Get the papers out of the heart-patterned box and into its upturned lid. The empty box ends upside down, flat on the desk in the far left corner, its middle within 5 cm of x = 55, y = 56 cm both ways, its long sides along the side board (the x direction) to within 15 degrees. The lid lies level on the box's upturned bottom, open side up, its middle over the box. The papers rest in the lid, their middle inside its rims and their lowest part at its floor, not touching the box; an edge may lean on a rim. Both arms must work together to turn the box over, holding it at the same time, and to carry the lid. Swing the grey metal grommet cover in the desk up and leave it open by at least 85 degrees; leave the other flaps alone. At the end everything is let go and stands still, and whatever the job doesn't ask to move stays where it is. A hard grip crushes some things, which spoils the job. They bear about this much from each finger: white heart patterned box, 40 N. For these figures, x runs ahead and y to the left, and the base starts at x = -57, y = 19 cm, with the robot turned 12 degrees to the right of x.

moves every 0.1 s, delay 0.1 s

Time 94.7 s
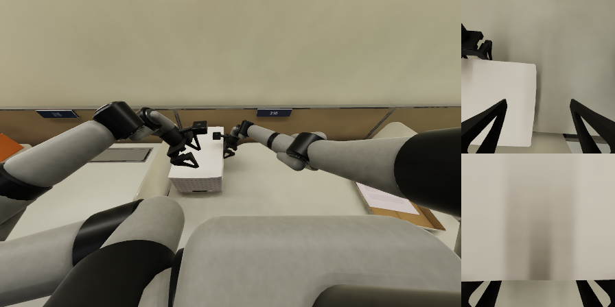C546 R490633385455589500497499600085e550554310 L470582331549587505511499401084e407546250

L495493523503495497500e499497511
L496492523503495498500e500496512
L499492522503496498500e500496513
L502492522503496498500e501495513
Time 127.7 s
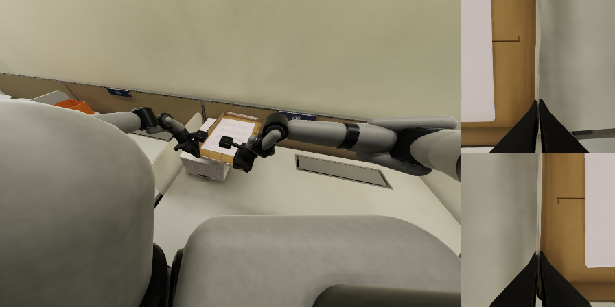C546 R504611331457589516534499594003e595548292 L465611345542589484465500407003e416533273

B505510518
B504510518
B503508513
B501505507
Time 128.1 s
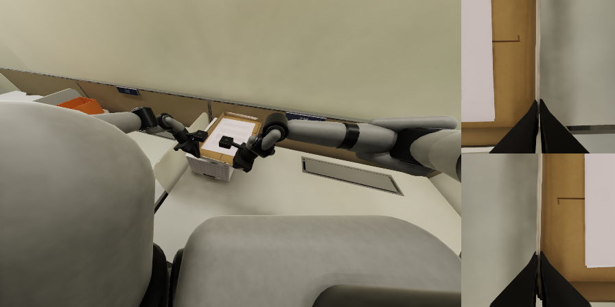C547 R504609332457589515532499595003e597545295 L465609345543589485467500406003e419531273

hold
hold
hold
hold
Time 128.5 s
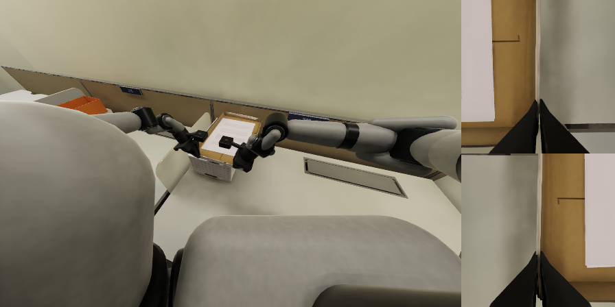C546 R508605330457589515532499595003e599541294 L469605343543589485467500406003e422527271

R492502513 L493502513
R486506526 L485505526
R490505521 L489504521
R492505517 L492506518
R491507520 L490506520
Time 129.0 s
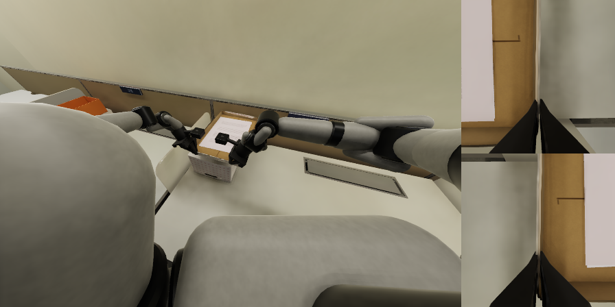C546 R503607337457589515533500594003e594543297 L465607351543589484466500406003e424531275

R491507520 L490505521
R493507514 L494508513
R495509511 L496510510
R496510508 L497510508
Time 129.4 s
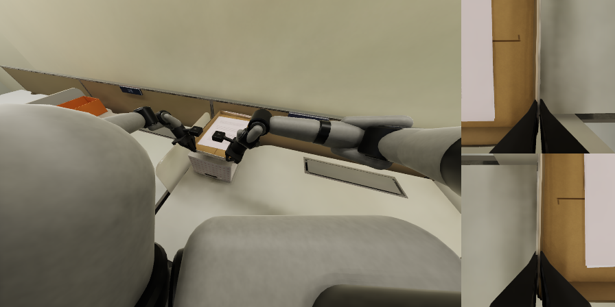C546 R500610344457589516533499594003e589545299 L461610357543589485467500406003e427536280

R499507503 L499506504
R499506501 L500506500
R500507501 L500506500
R500508501 L500507501
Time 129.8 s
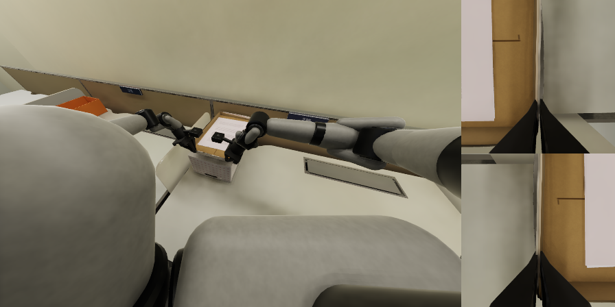C546 R499612345457589515533500594003e588546300 L461613358542589484467499406003e428538281

R501505500 L501505501
R501505501 L501505501
R500506502 L500505502
R500508501e500508499 L501507502
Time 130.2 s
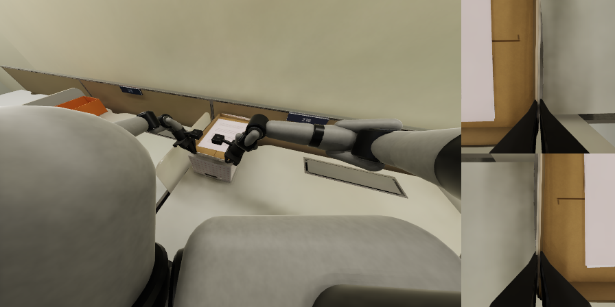C546 R499615345457589515533500595003e588547299 L460615358542589484466499406003e428539282

R501505501 L501504501
R501502500
R502501499 L502499501
R502500500
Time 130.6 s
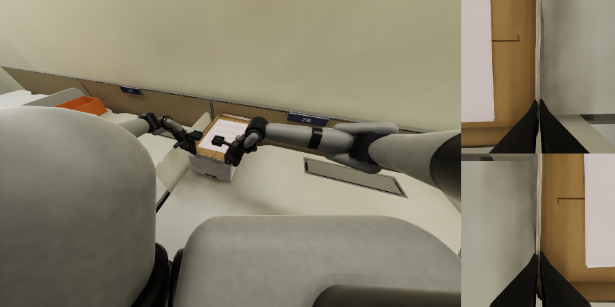C546 R499616345457589515533500594003e588549299 L460616358542589484466499406003e428540282

R502500500 L502499501
R502500500 L502499501
R502500499 L502499501
L502499501
R502500500499500500540 L502499501501500499532
R503501500499500499540 L502499501501500499532
R501499500500500500540 L504498501501500498525
R499499499500500501540 L507498501501501498506
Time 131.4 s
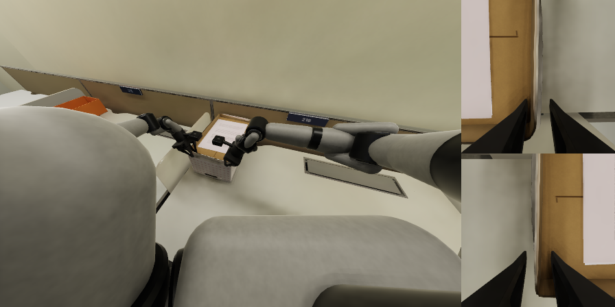C546 R500616345458589516533499594045e588549299 L459616358541590484467499406034e428540282

R499500499500500501540 L506499501
R499499499500500501531 L505498501
R498499499500500500514 L503499501
R498499499 L502499500
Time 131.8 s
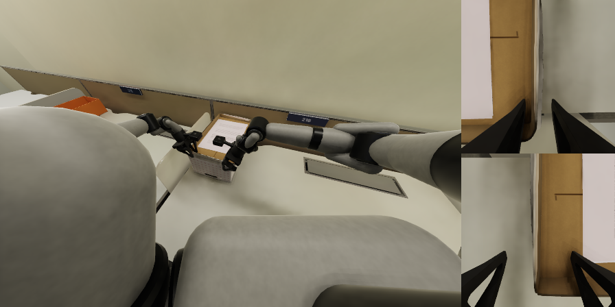C546 R500617345458589516533499594090e588549299 L459616358541590485466499406034e428540282

R498499499 L502499500
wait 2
R500498500 L501498500
R500497500 L501497500
R499486500 L501486500
R499475500 L500475500
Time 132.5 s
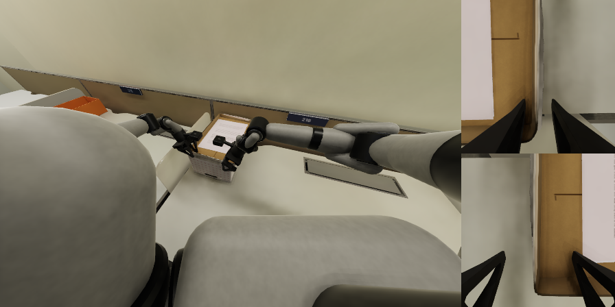C546 R500616345458589515534500594090e588548299 L461615358543589485466500406034e428539281

R500462501 L497461501
R502455503 L493456499
R516467498 L494466485
R526483493 L495479475
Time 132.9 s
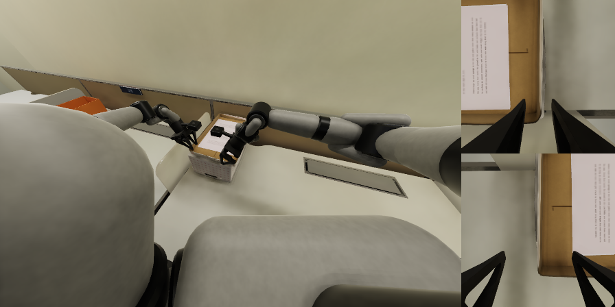C546 R499600345456588516533499594090e590543299 L462600358543589486465502406034e426532278

R533496492 L493489473
R520499495 L492494485
R513497494 L495492489
R511495493 L497492489
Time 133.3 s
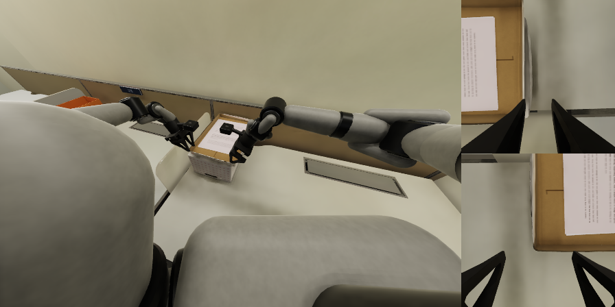C546 R509600343458589517534498594090e597539295 L461597350543589485465501406034e423526272

R514496494 L496493487
R512497496 L495494491
R509496496 L496495492
R508496496 L497496493
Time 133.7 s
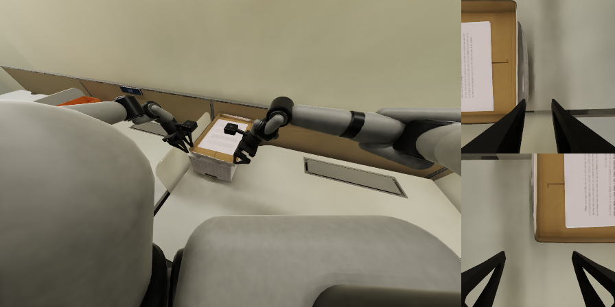C546 R513599341458589516534499594090e601537293 L460595345542589485465500406034e421523268

R508496496e508499494 L497496493
R508497496e507499494 L497496493
R508498497 L497496493
R507501498 L497497496
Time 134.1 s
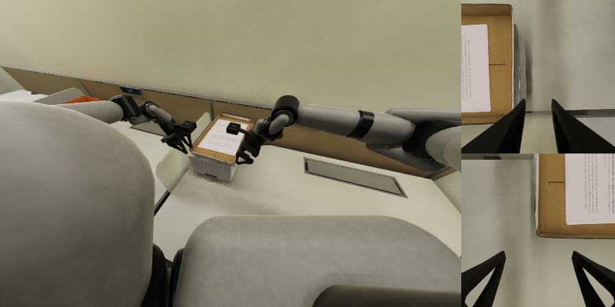C546 R515597340458589516534499594090e603537291 L460594343542589485465500406034e421522266

R503500499 L497498498
L498499499
L498499499
L498499500
L498499500
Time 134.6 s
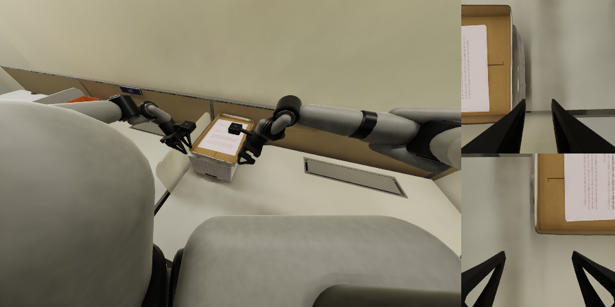C546 R516598339458589516534499594090e603536291 L460594342542589485466500406034e421521266

L498499500
L498499500
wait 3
R501499502500501501500e501501499
R505497507500504502500e504506498
R513496514500508503500e507514495
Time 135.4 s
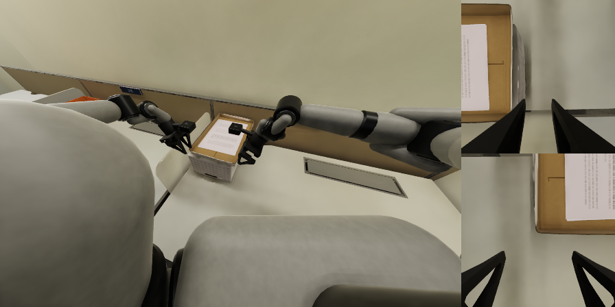C546 R517597341457589517535499594090e605538290 L460594342542589485466500406034e421521266

R523498520500513503500e510521492
R534503522499516503500e513526489
R543507522498519502500e514530485
R554512520498521500500e515532481
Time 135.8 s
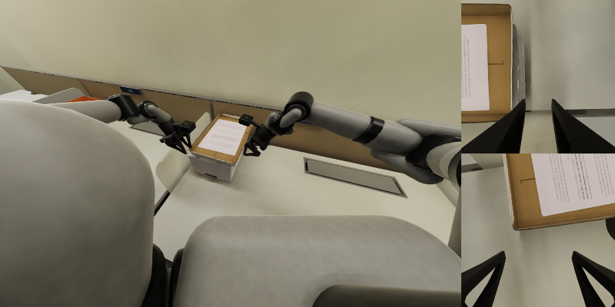C546 R529594351457586528554500584090e609546286 L460594342542589485466500406034e421521266

R563517515497521499500e515532478
R569522508496521497500e515531474
R573526502496521495500e514529472
R571527493496519494500e512526472
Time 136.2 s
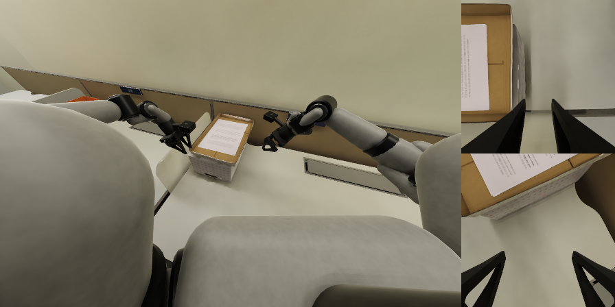C546 R556599358470587538576498565090e614557277 L460594342542589485466500406034e421521266

R568526487495517493500e511522472
R560524483495515492500e508517475
R549519483495512493500e506513479
R536514484496508494500e504509484
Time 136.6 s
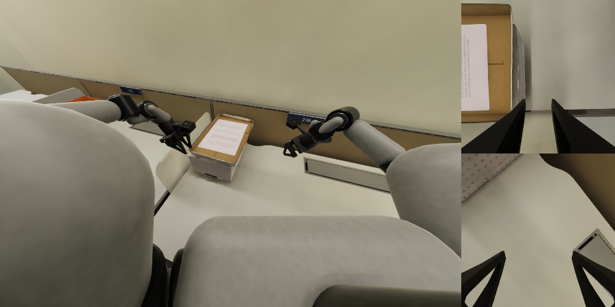C546 R580607354488591539588492547090e618565268 L460594342542589485466500406034e421521266

R521509489498504496500e503505489
R508505493e501502495
R502503497
hold
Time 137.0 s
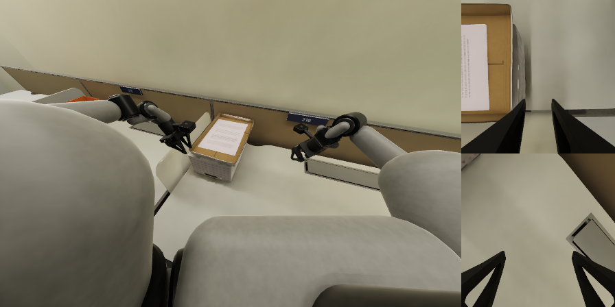C546 R586609351492592538589489544090e619566265 L460594342542589485466500406034e421521266

hold
hold
R503500502500502500500e498502501
R511500510501505500500e496504503
R523499522504509500500e494507506
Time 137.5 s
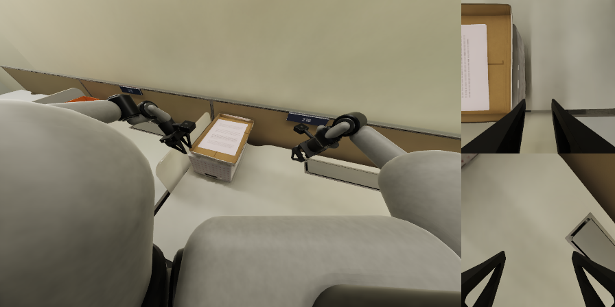C546 R587609352493592539590489542090e618567265 L460594342542589485466500406034e421521266

R535499532507514499500e491510508
R541498539508517499500e488511512
R548501540508519499500e484513515
R553504538508521499500e482514516
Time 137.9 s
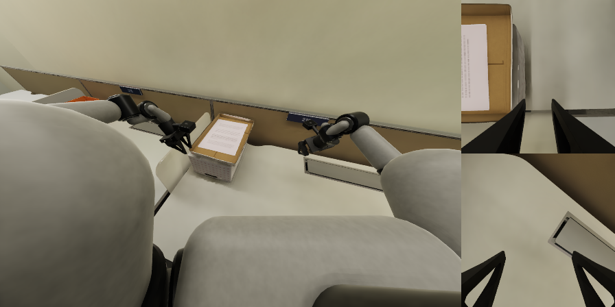C546 R605610365506588546596483520090e614572269 L460594342542589485466500406034e421521266

R553509531507521500500e480514517
R551518523504521500500e478513518
R547525516502520500500e476512520
R538531509500518501500e475510520
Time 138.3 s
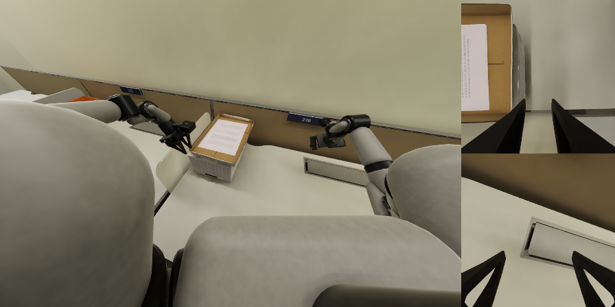C546 R628617374523585547597479490090e606577275 L460594342542589485466500406034e421521266

R528535503497515501500e474508520
R518538498495513501500e475506519
R508537496495510501500e476504518
R501534495495507501500e479503515
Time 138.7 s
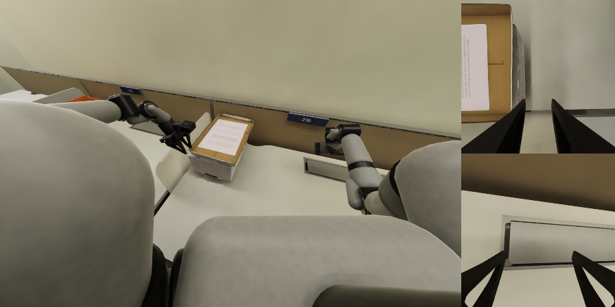C546 R639632372532588535593477473090e597580282 L460594342542589485466500406035e421521266

R497529495495505502500e482501513
R494521497496503502500e486499510
R494511500e491499507
R495503503e496499503
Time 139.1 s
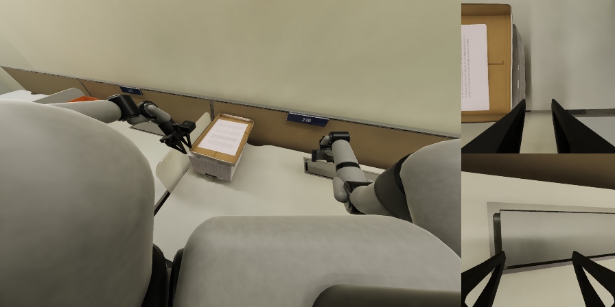C546 R638642369533590528592476470090e592581285 L460594342542589485466500406035e421521266

R498500503
R499499502
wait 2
R499500502
R499499502
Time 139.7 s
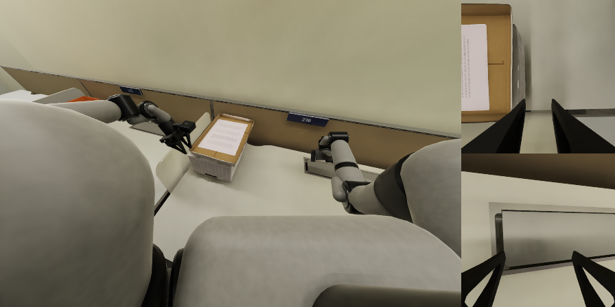C546 R638642369533590528592476470090e592581285 L460594342542589485466500406035e421521266

hold
R499499501
R499499501
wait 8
R494505498
R489512496
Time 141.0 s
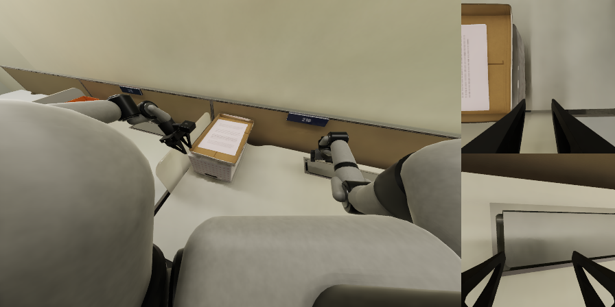C546 R638642370533590529592476469090e591582285 L460594342542589485466500406035e421521266

R490512496
R491515493
R493511495
R491511496
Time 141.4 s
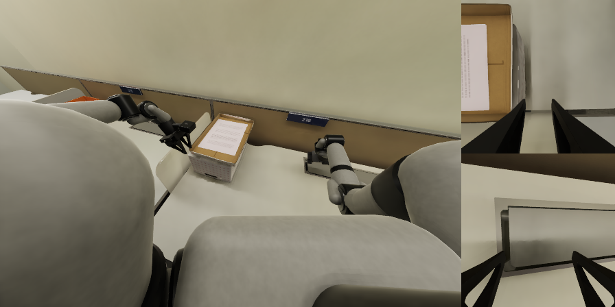C546 R634646369533590529592476469090e589584284 L460594342542589485466500406035e421521266

R494509496
R498508496
R501507496
R502509495
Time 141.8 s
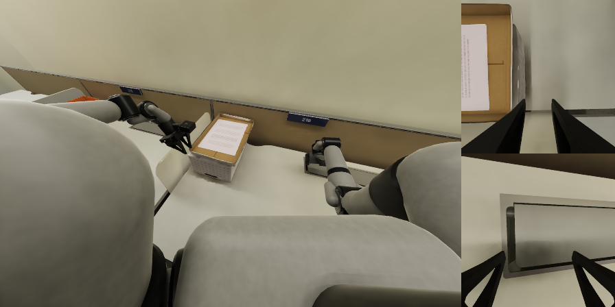C546 R632648369532590530592477469090e588585284 L460594342542589485466500406035e421521266

R502511494e494503500
R503512494e494502501
R500511495
R499508496
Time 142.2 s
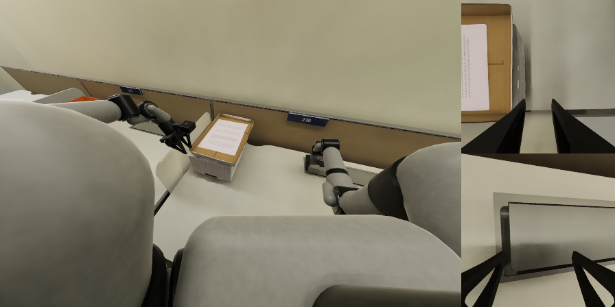C546 R633651368533590529592476469090e587586284 L460594342542589485466500406035e421521266

R500504497
R500503497
R500502498
R500502498
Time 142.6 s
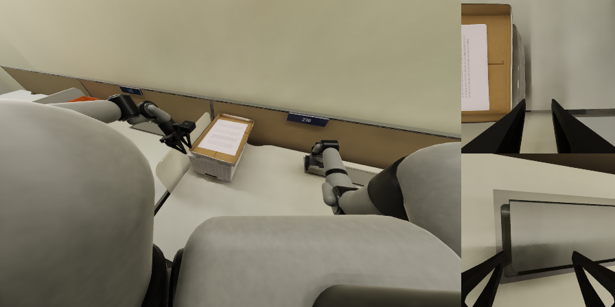C546 R633651368533590529592476469090e586586284 L460594342542589485466500406035e421521266

R500503497
R500502498
hold
hold
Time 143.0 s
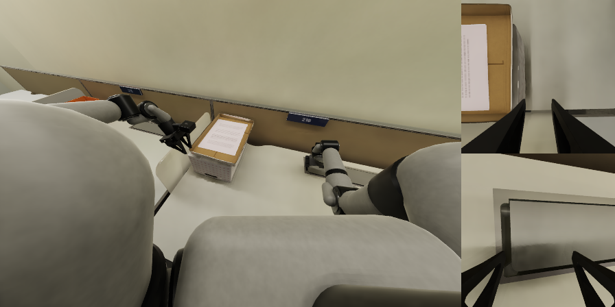C546 R633652368533590529592476469090e586586284 L460594342542589485466500406035e421521266

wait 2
R501502498499499500500
R502504497
R503504496
R503504497
R503505497
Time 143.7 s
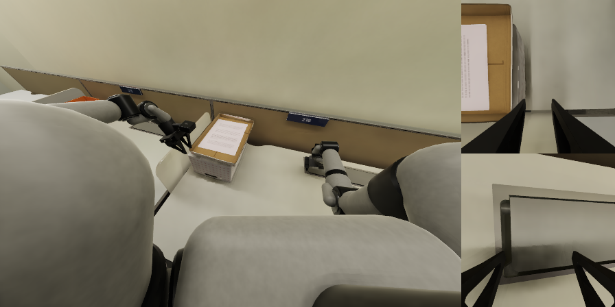C546 R633654367532590529593477470090e586586284 L460594342542589485466500406035e421521266

R503506498
R503506498
R503504499
R503502500
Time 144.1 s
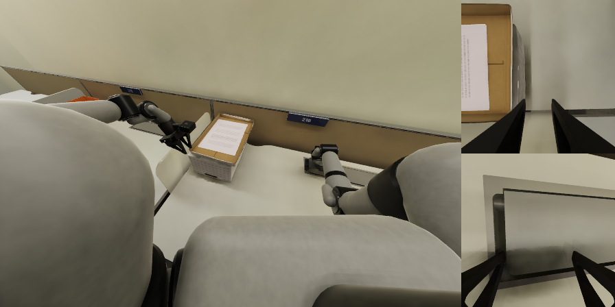C546 R634657366532590528592476470090e587586284 L460594342542589485466500406035e421521266

R504502499
R504502499
R505502499
R505500499
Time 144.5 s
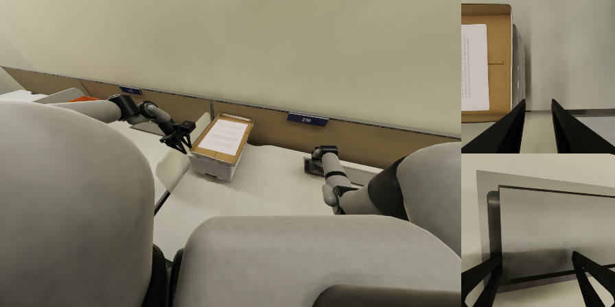C546 R635659365532591528593477470090e587586284 L460594342542589485466500406035e421521266

R506499499
R506497500
R506497500
R506497500
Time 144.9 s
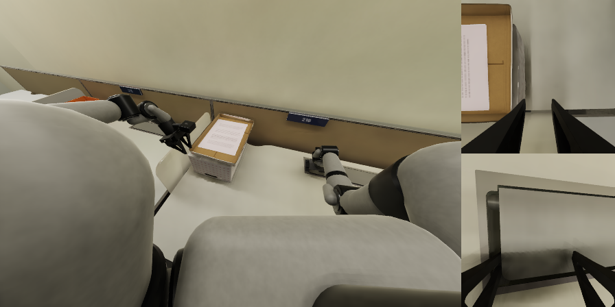C546 R635659366531591529593478470090e587585284 L460594342542589485466500406035e421521266

R506498499
R506497500
R505497499
R500500500500500500500
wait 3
R505498500500500499500
R508497500500500498500
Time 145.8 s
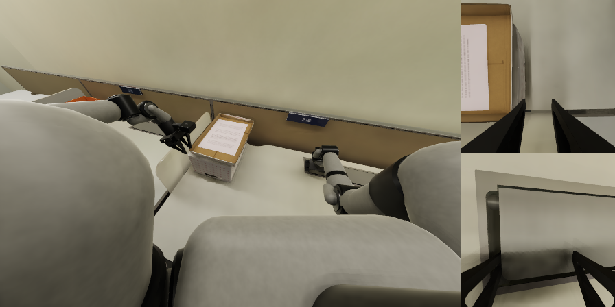C546 R635659366531591528593478470090e587585285 L460594342542589485466500406035e421521265

R507494500499500492500
R507490500497500486500
R507488499494500480500
R506487499494500479500
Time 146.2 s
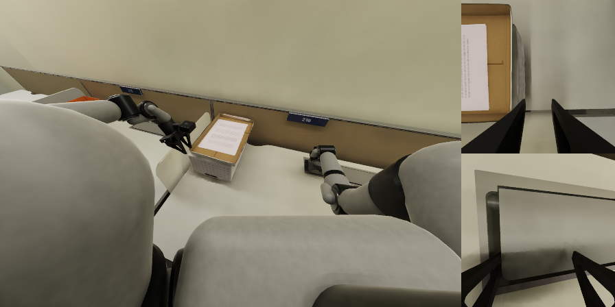C546 R635657366542587525589465472090e584585286 L460594342542589485466500406035e421521265

R504486500494500480500
R504486500494501480500e478498512
R502488499494501481500e475494515
R501487500494501481500
